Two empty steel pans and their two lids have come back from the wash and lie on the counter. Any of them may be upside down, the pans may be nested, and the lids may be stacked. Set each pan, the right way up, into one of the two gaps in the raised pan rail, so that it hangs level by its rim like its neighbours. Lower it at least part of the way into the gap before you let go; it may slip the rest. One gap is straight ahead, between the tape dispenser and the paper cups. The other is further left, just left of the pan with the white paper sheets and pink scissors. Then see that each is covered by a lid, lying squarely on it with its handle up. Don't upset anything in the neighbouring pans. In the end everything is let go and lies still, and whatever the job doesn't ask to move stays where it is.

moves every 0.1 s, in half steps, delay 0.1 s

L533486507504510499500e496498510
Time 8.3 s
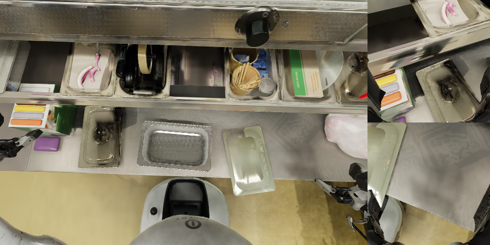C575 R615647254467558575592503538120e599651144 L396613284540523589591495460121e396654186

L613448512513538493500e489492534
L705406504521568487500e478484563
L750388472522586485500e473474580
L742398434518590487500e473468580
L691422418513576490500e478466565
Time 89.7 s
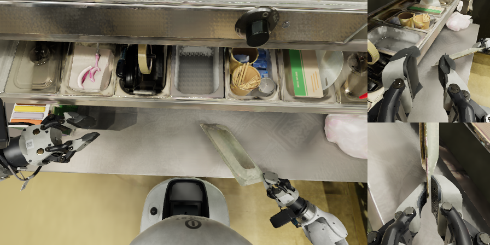C575 R564660246423502564549438561004e609624134 L458587269594501534534497406021e374616180

R472484506482496516496
R476488505486496512496
R477490506487496510496
R475490506485496513496
R472488506483496514496
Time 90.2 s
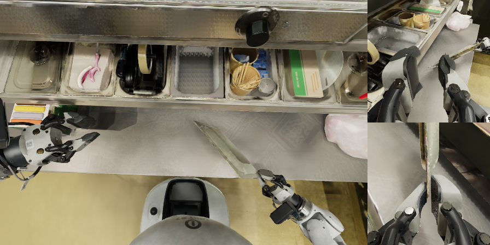C575 R559657249422502563555454570004e611624136 L458587269594501534534497406021e374616180

R476490505487496513496
R475490506487496513496
R473490508485496513496
R470488508483496514496
R475492506486496512496
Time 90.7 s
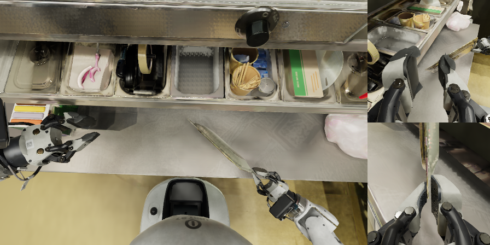C575 R553654251421501561559472576004e613624138 L458587269594501534534497406021e374616180

R473492505486496512496
R472492506483496514496
R469490506480494514496
R479494505489494509496
R476494505487494510496
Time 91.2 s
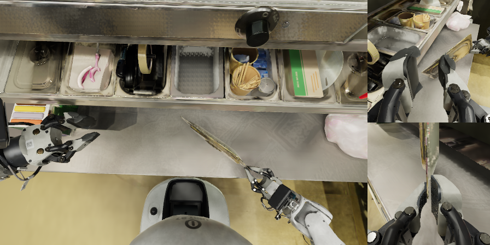C575 R548652254419501559558489580004e616625142 L458587269594501534534497406021e374616180

R475494509478496517496
R473494505480494514496
R475494506478492515496
R473494510471492519496
R475498509469492520496
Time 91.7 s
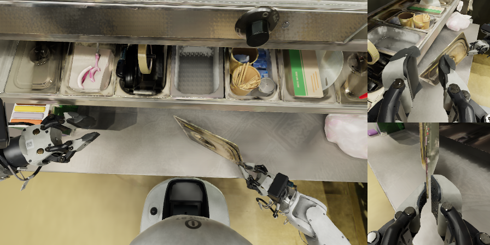C575 R543651257417501556555516582004e621624148 L458587269594501534534497406021e374616180

R479500510468492519496
R487504510466492518496
R493506510468492516496
R500512508468494519496
R503518506468492519496
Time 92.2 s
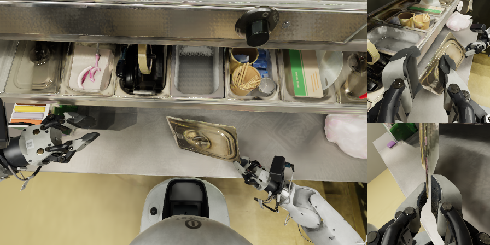C575 R541652261414502551545550574004e628621159 L458587269594501534534497406021e374616180

R506524503468492516496
R506524500471492513496
R504518499479494510496
R504514499482494510496
R506516497479494513496
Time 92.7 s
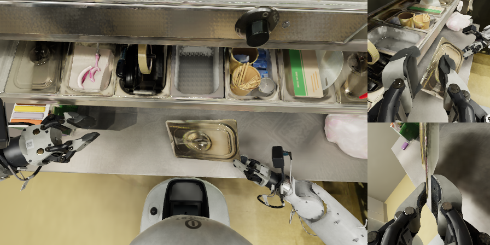C575 R542657262411502545533571562004e632617168 L458587269594501534534497406021e374616180

R506518497478494512496
R506516497479494510496
R504512496480492512496
R506512497480494512496
R503510497487496507496
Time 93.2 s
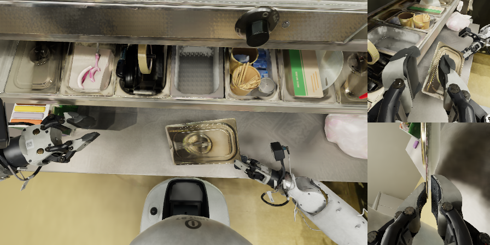C575 R544661262409500541522585548004e635615175 L458587269594501534534497406021e374616180

R503508497485496507496
R504508499480494512496
R506508500479494513496
R504508499487496504496
R504506499482494507496
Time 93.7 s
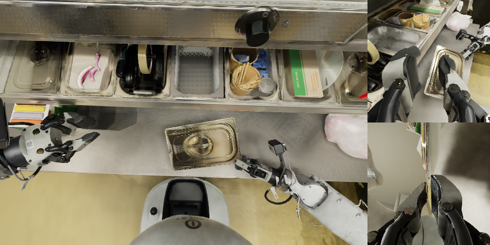C575 R545663261407499537513593535004e636612182 L458587269594501534534497406021e374616180

R507502501473492516496
R504502501482494510496
R504504501480494509496
R507500501472492515496
R507496504469486515496
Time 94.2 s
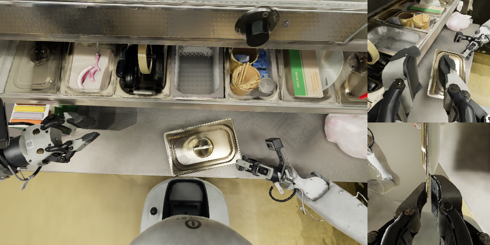C575 R546664262406495533499599513004e636611188 L458587269594501534534497406021e374616180

R507492504469482515496
R506496506485490507496
R504502504
hold
hold
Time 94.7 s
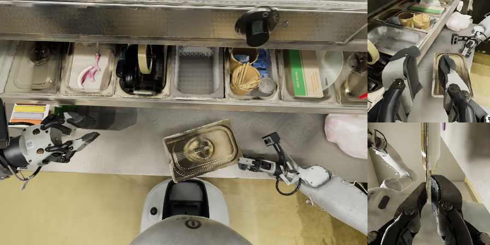C575 R547663263404493526493600500004e636609194 L458587269594501534534497406021e373614181

hold
L504502501e499498501
L516506507497502503500e496486510
L531514514492502506500e491470524
L546524522487502510500e488454536
L561534526485504513500e489442548
L575546526482504516500e491432561
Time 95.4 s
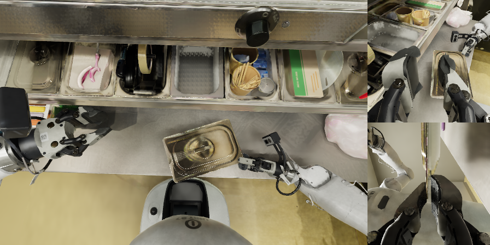C575 R547663263404493527493600500004e636609194 L466590273594509533534492406021e372606188

L584558525482504519500e498424571
L594572521483506523500e507420582
L598584517485506524500e517420592
L601592508486504526500e528420594
L598598500488504527500e540424597
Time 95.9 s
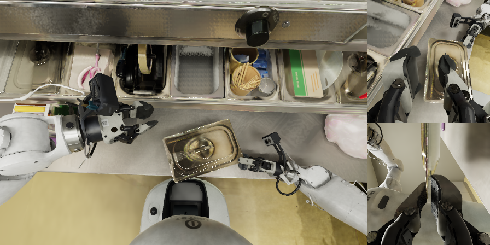C575 R547663263404493527493600500004e636609194 L489608280591531529535485407021e375588208

L596602490492508526500e553432601
L590610482493508527500e562442599
L583610472496508527500e571452594
L574604463499510524500e574460585
L564598459500512520500e575470575
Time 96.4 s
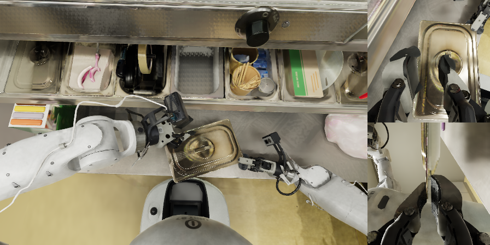C575 R547663263404493527493600500004e636609194 L510634276583551523533490406021e390574230

L554588458502512518500e573478565
L545576460502510516500e567486554
L535560464503508511500e556492543
L525546471502506507500e543496530
L514528480500504506500e527498518
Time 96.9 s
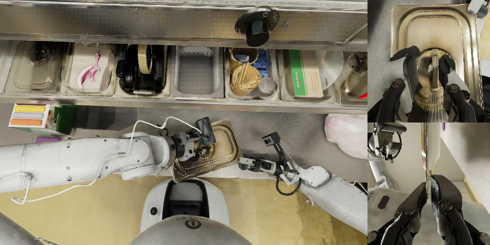C575 R547663263404493527493600500004e636609194 L521650268578560519527496404021e404569243

L504514490e510500507
L501504496
hold
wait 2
L511522500
L518538504
